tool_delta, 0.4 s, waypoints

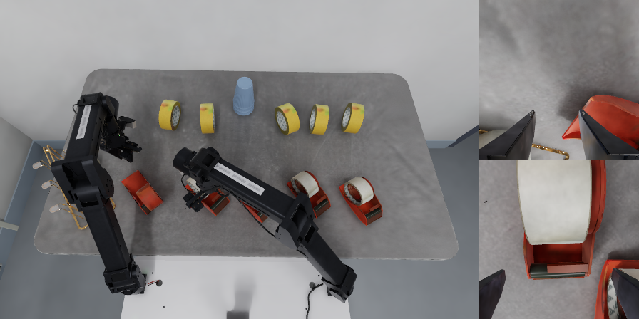R -77 815 261, 0 100 2, 71 -1 71, 86. L -383 840 392, 3 97 -23, 92 -11 -37, 35. Camera 907, 1 91 42, 100 -1 0

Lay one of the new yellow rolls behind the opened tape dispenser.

R500500500500500500501 L536515496473519477505
